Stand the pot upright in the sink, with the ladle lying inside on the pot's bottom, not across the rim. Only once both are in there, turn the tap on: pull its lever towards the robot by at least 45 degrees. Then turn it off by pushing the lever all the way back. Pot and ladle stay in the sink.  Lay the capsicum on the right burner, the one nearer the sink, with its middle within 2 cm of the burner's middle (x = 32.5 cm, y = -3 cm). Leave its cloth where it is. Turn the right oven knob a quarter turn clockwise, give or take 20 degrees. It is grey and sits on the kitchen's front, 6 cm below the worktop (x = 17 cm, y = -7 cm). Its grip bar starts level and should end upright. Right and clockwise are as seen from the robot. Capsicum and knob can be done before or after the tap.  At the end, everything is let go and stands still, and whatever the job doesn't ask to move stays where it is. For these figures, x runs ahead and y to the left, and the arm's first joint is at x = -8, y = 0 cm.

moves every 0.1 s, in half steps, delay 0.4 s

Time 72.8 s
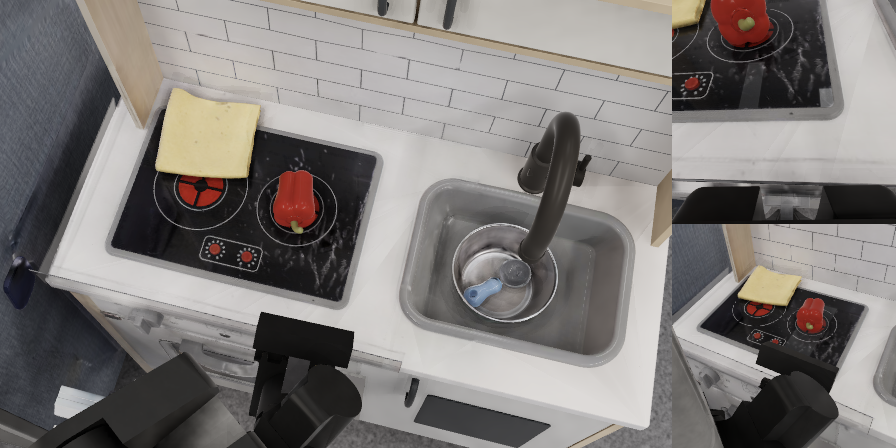C568 R488737306508563578598511481008

R506500499
R506500499
R506500499
R506500499
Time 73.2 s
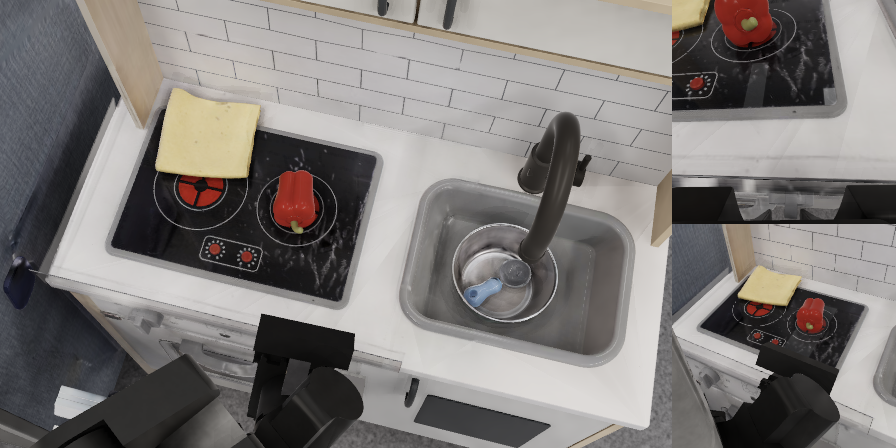C568 R487736306506562578597514482024

R506502499
R504502493494502499500
R499502487490502500500
R502500490492500498500
R509496498498500493500
R508488502
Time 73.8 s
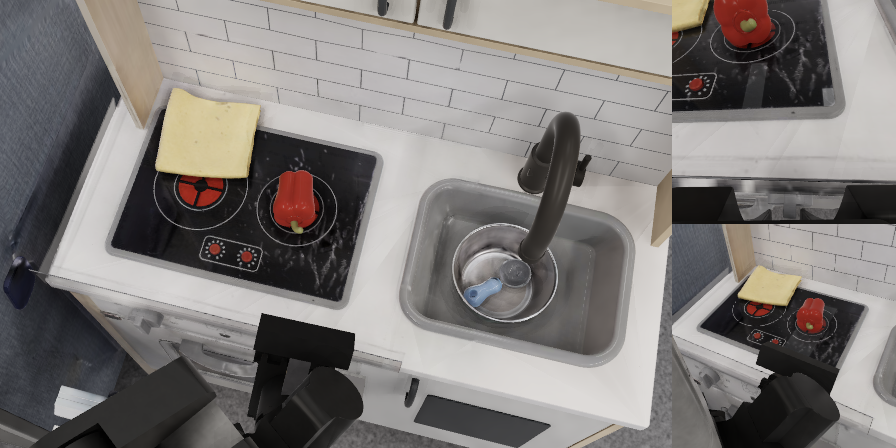C568 R488737305506563577597513481024

R504478499
R506470501499498496500
R509466504499496494500
R511466505499496494500
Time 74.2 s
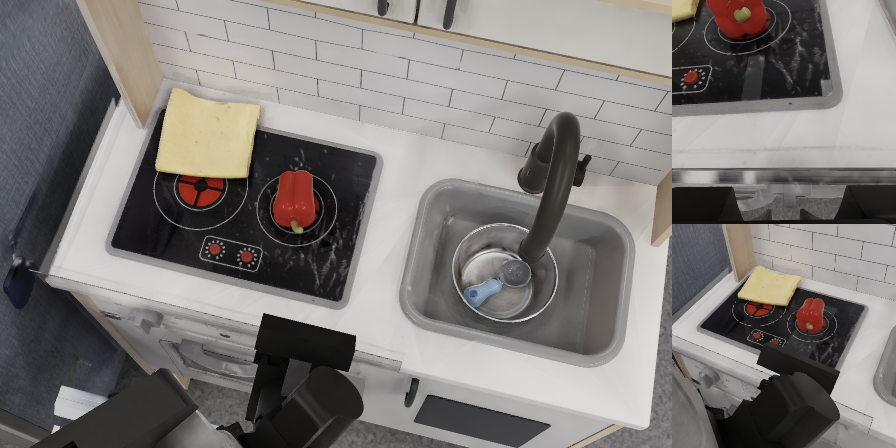C568 R487736304507566575597514479024

R509466504499498494500
R507464504498496491500
R508460502494496490500
R505456503493494488500
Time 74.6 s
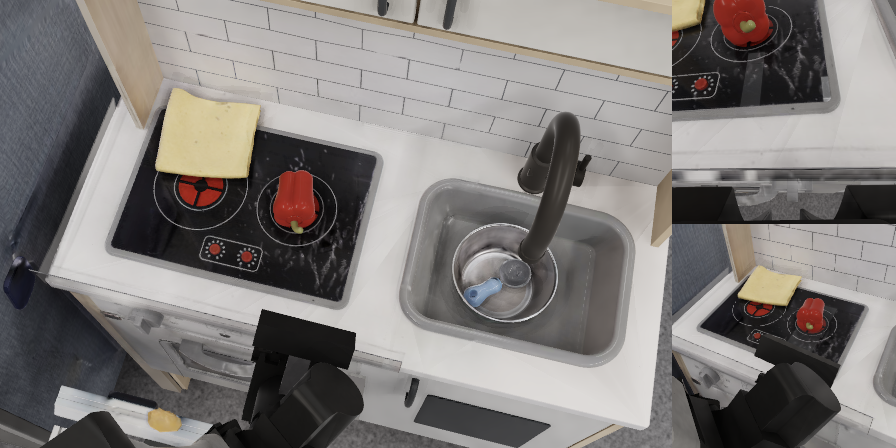C568 R487732303506567574597514479024

R507452506493494486500
R505442503494492484529
R503434503492490482529
R505432505493488480536
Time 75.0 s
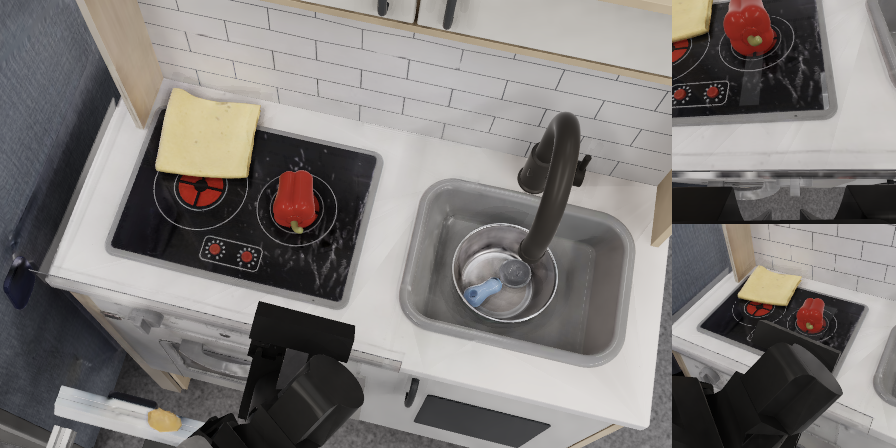C568 R486726302506570571597513479024

R507434506495488480518
R509460504495492486509
R509480504498494489500
R505496503498496493500
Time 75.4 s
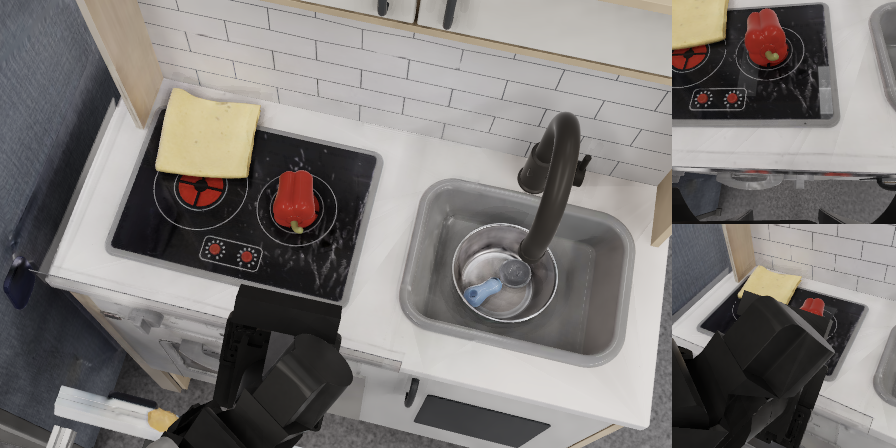C568 R485718301507573568598509481060

R500500502497496495500
R500498502
hold
hold
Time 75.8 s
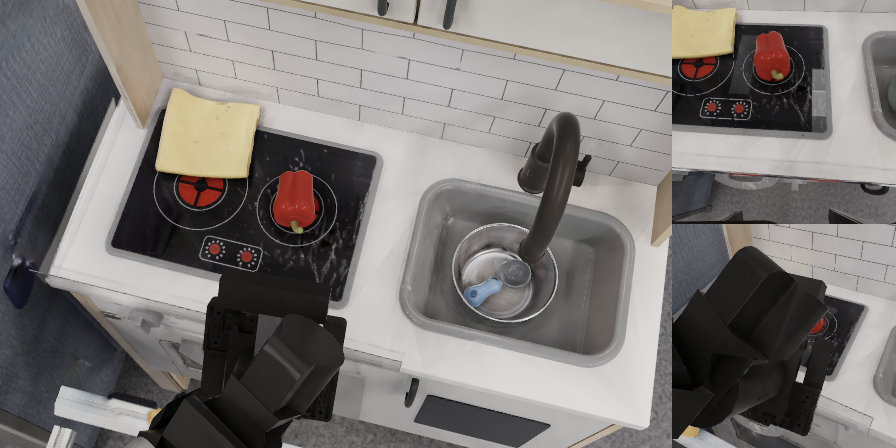C568 R486711302509574567599502484074

R501496502
hold
hold
hold
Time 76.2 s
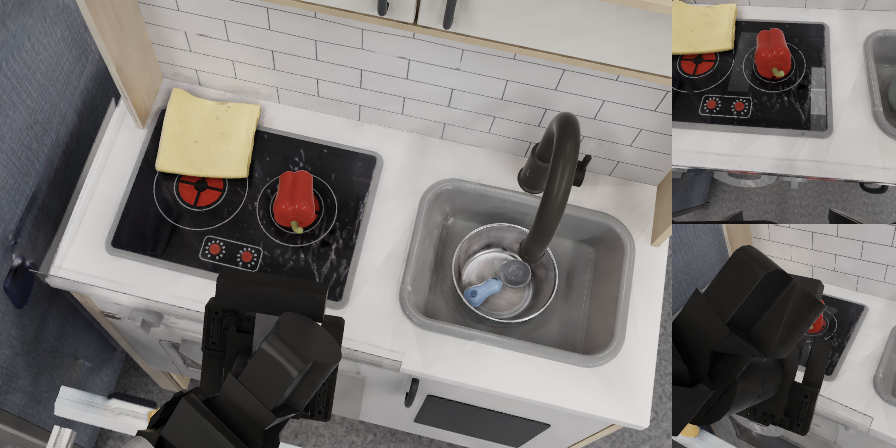C568 R486711302509575566599501484074

hold
hold
hold
hold
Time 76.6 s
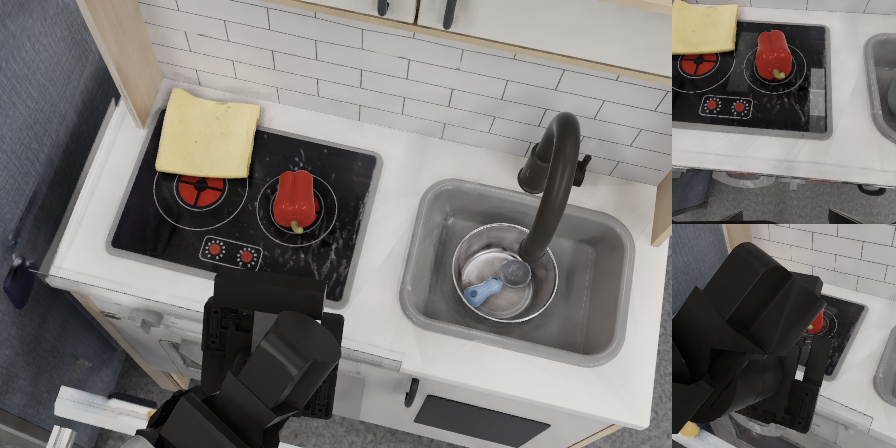C568 R486711302510574566599500485074

hold
hold
hold
hold
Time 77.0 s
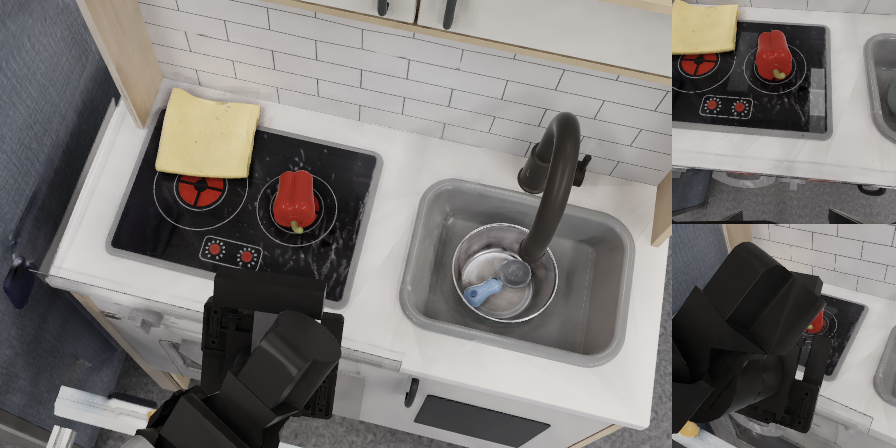C568 R486711302509574566599500485074

hold
hold
hold
hold
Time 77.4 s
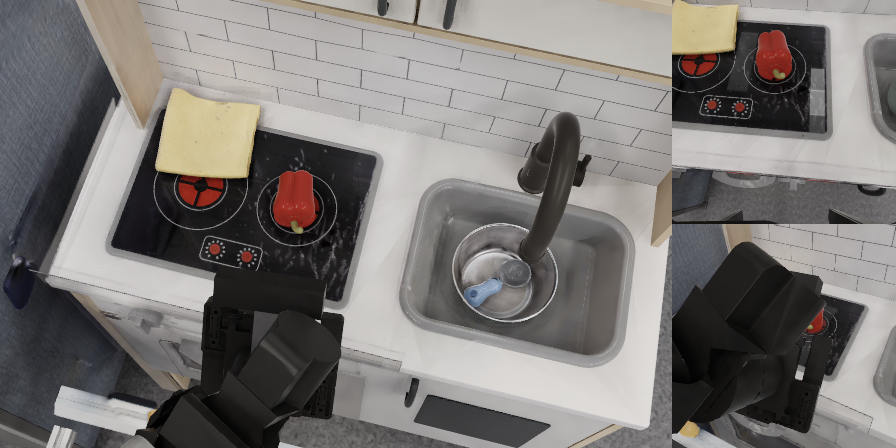C568 R486711302510574566599500485074

done
